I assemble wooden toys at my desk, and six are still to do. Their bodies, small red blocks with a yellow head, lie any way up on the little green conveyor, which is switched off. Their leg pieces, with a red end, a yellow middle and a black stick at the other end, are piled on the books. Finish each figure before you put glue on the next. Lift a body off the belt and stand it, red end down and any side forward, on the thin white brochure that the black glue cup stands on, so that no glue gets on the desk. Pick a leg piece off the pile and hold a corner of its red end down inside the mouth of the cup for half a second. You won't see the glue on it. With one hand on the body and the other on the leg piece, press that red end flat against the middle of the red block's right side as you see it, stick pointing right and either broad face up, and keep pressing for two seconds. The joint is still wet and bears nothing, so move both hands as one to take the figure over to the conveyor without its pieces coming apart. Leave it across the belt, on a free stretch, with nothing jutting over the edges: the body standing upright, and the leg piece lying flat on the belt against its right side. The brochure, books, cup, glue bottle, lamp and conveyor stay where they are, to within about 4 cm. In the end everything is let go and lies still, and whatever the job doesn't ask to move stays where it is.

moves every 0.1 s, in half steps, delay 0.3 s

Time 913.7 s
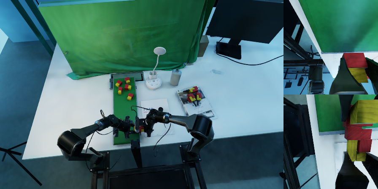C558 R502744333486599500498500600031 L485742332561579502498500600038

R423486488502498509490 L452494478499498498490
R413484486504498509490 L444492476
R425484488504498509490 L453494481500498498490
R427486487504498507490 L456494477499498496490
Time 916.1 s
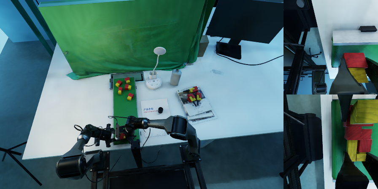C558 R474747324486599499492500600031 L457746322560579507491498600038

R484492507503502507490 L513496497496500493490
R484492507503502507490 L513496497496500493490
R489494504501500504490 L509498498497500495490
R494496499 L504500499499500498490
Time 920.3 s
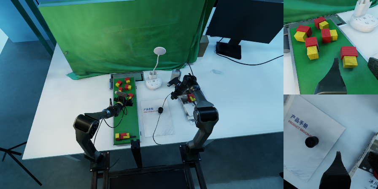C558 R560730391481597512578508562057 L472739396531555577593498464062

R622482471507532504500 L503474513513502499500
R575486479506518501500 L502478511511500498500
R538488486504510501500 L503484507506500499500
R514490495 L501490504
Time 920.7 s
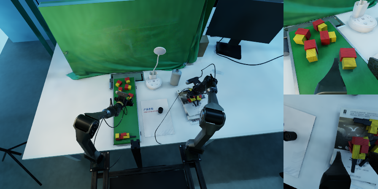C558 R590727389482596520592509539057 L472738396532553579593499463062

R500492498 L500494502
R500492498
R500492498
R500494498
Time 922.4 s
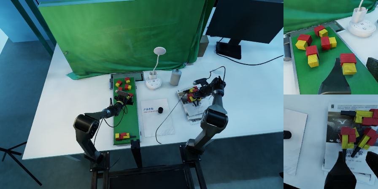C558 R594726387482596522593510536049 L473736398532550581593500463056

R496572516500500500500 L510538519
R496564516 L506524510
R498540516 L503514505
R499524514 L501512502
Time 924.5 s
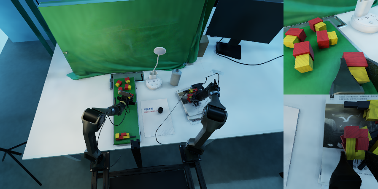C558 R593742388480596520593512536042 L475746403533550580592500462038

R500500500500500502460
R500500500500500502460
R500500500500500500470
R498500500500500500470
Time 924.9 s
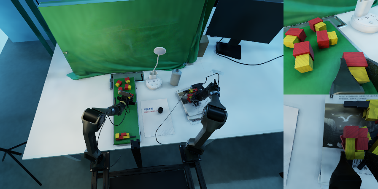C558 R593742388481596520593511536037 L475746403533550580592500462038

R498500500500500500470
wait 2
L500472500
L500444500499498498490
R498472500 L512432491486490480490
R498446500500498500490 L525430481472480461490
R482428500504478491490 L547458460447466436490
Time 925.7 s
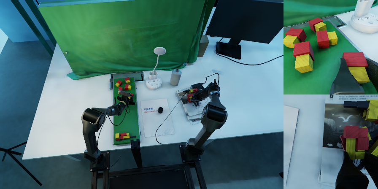C558 R593742388481596520593511536031 L475745403533550580592500462038

R467422502509458480490 L561484442429456419490
R437454504513424464490 L569504424414448414490
R421484506517398455490 L574512413407444414490
R408504505520382449490 L572514406407444424490
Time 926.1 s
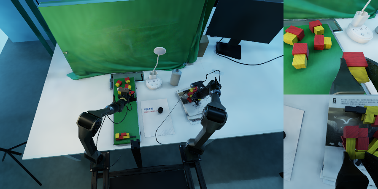C558 R592735388481596519591510541031 L480736401535555576593473476038

R441506505517418465490 L552508426430458448490
R440504508519416463490 L552510418427456452490
R428500508524406460490 L557512398414450455490
R406500506528382453490 L567516374396442453490
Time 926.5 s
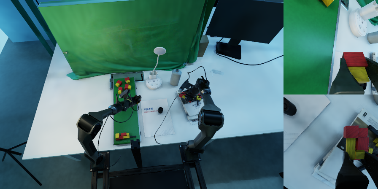C558 R578732388492598518556490582031 L491738388542571557572436527038

R393498499530374452490 L564518353386436461490
R390494496531372454490 L560518342382434468490
R385490489535372455490 L544524356395442481490
R380488484535372457490 L534530374410452491490
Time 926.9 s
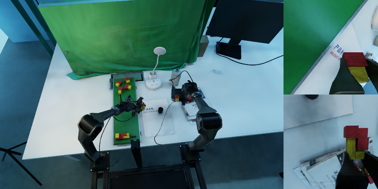C558 R565734388500597526501474597031 L500741373547581534541445573038

R388488478534384461490 L520546416441472498490
R397486474533394467490 L509560447465486500490
R428488481525428479490 L502554467483496502490
R457488490517454488490 L497542479491500502490
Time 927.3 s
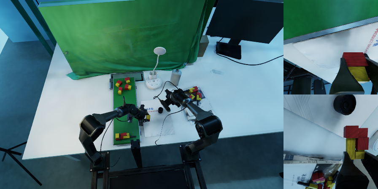C558 R546734385498591541432469566031 L508745353551586506507489599038

R480490499510478494490 L499528485
R491492502507490497490 L499522487
R495492503506494501490 L497516487
R497492503504496501490 L495512485
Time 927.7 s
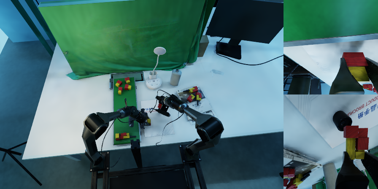C558 R535733381491587548409473532031 L509752349551586500502499600038

R497494503 L495510485
R497494503 L495510485
R498494501 L497508487
R498496501 L495508486
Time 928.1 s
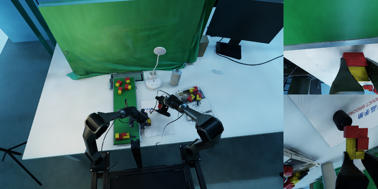C558 R534733381490587548408474529031 L509753349551586500502499600038

L497508487
L498506489
L499502494
hold
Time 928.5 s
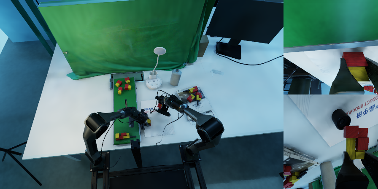C558 R534732382489586549408473528031 L508753349550586499502499600038

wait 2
R502504500501502502490 L500502498
R504508501503504505490
R502518500 L499504498
R501524502 L499504498
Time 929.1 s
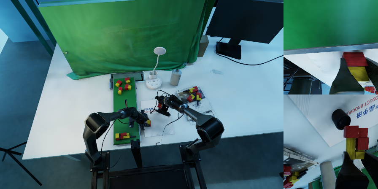C558 R534732382489586549408473527031 L508754348550586499503500600038

R501528504 L499504498
R501532504 L499504498
R501528502 L499506498
R501520502 L499506498
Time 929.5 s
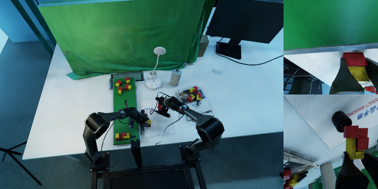C558 R534735381488585551408471527031 L508754348551586499503500600038

R501512502 L499504498
R501508502 L499504498
R502508500 L499504498
R502508500 L499504498
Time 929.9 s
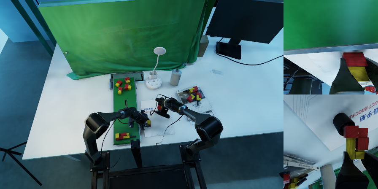C558 R534737381488585551409470527031 L508754348551586499503500600038

R502506500 L499504498
R502504500 L499504498
L499504498
L499504498
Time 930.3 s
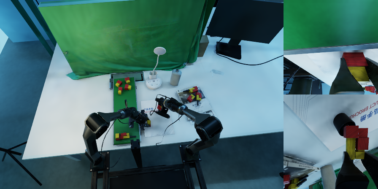C558 R534738382488585551409470528031 L508754348551586499503500600038

R502500500 L499504498
R502498500 L499504498
R502476500 L499502498
R502454500 L499502498
R504462491493508504490 L499504498
R503476478489520514490 L499504498
R505510446469548528490 L499504498
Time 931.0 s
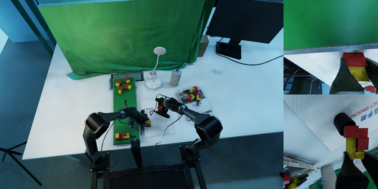C558 R534737382489585551408471528031 L508754348551586499503500600038

R506532421453574540490 L499504498
R503546394439594549490 L499500498
R498548380432606552490 L499496498
R488540376429610547490 L499496498
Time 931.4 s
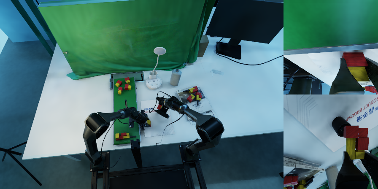C558 R534736378489589544416468544031 L508754348551586499503500600038

R480530376428610543490 L498496500
R475530397439590533490 L498496500
R472534419451570525490 L498496500
R475538451472542516490 L498496500
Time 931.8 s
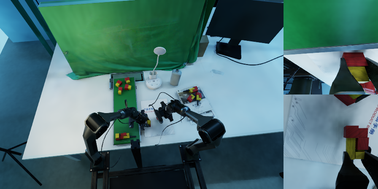C558 R534745360484597518464477590031 L508754348551586499503500600038

R477542474486520509490 L498496500
R483528492495508505490 L498496500
R486514497 L498496500
R490502498 L500496500
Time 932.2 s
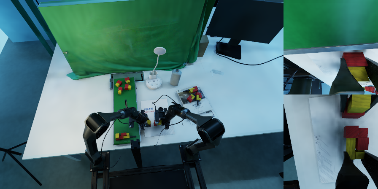C558 R531751348476597502502499600031 L508754348551586499503500600038

R491500496 L500496500
R493498494
R493498494
R493498494
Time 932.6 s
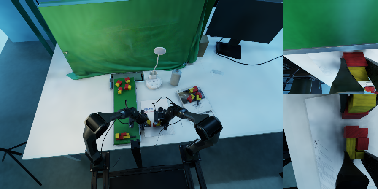C558 R530754348476597501505500600031 L508754348550586499502500600038

R493498494
R495498497
R496498499
hold
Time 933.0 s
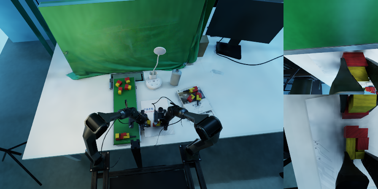C558 R530754347475597501505500600031 L508754347550587499503500600038

hold
hold
hold
hold
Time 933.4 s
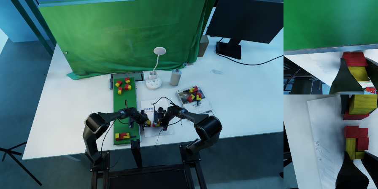C558 R529754347475597501504500600031 L508754347550587498503500600038

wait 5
R498502501 L500500502
R495504503502500500490 L501504502
R487504503 L501508502
R483504502 L500510502
R481502504502502500490 L501510502
R477500509 L501510502
R478498513505504503490 L505512503502500500490
R479496518507504504490 L511512505502500499490
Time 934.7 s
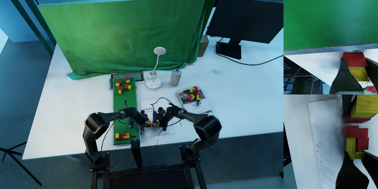C558 R528754347474597501503499600031 L508754347550586498504500600038

R483496519507502504490 L514512503
R483496519507502504490 L513514505
R484496517505502503490 L513512505
R484496517505502503490 L514512503
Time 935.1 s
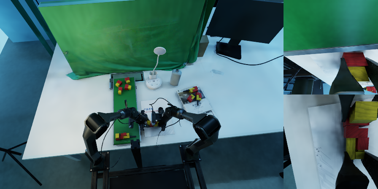C558 R526754347474597502503499600031 L508754347551586498504500600038

R484496517505502505490 L514512503
R484494517507502506490 L513512505
R484494517507502504490 L513512505
R484494517505504503490 L513512505
R484494517505504505490 L514512503
R484494517507502506490 L513512505
R484494517507502506490 L513512505
R484494517505504505490 L513512505
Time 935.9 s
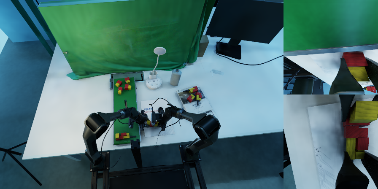C558 R526755347475597502503499600031 L508754347551586498504500600038

R484494517505504505490 L513512505
R484494517505504505490 L513512505
R484494517507504506490 L514512503
R484494517505504505490 L514512503
R484494517505504505490 L513512505
R484494517507504506490 L513512505
R484494517507504506490 L514512503
R484494517505504505490 L513512505
R484494517505504505490 L513512505
R484494517505504505490 L513512505
R484494517507504506490 L513512505
R484494517505504505490 L513512505
R484494517505504505490 L514512503
R484494517507504506490 L514512503
R484494517507504506490 L514512503
R484494517505504505490 L513512505
R484494517505504505490 L514512503
R484494517507504506490 L513512505
R484494517507504506490 L513512505
R484494517505504505490 L514512503
R484484517505504505490 L513494505
R484476515507504506490 L511476505
R472448512505502505490 L501450502502498499490
R463422508505500505490 L492426500
R442412503505498505490 L468418495503496497490
R422416498505498505490 L451424490503494497490
R409440495504498507490 L435450487501492496490
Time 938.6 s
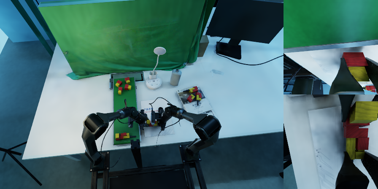C558 R524752347474597502504499600031 L507751347550587499504499600038

R403462491503498507490 L430474483499492496490
R423480496503498507490 L450490486
R421486496503498507490 L449496488499496498490
R413486496503498507490 L442498486
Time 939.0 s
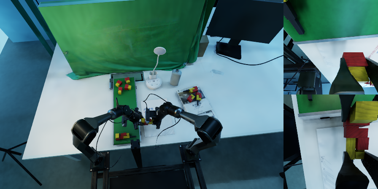C558 R514741346474596502501498600031 L496740346550587500501499600038

R422486498504498507490 L453498491500496498490
R419486495504498507490 L449498488500496498490
R413484494504498507490 L442498486499494498490
R423484496504498507490 L451498488
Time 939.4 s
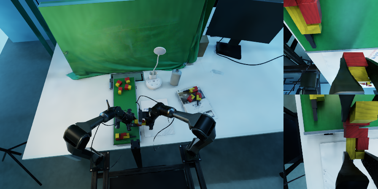C558 R502741344473596501498498600031 L484740343549587501499499600038

R419484495503498507490 L447498488
R411484493503498507490 L442498486499496496490
R423484496503498507490 L452498487
R421484494503498507490 L452498485499496498490
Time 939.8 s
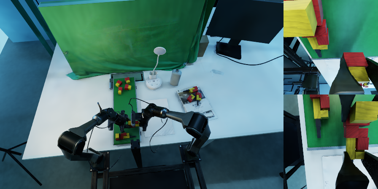C558 R493741342473596501496498600031 L475740341549587502496499600038

R421484494504498509490 L452498485497496497490
R427484495504498509490 L456498485
R433486495504498509490 L462500487497498495490
R439488496503500507490 L470502489
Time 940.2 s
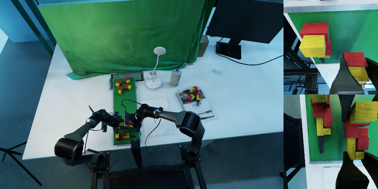C558 R483741341474596500493499600031 L465740339549587504494499600038

R451488499503500507490 L480502491
R465496502503500507490 L494510492
R472502504504502507490 L503514495
R476506505504502507490 L507518496
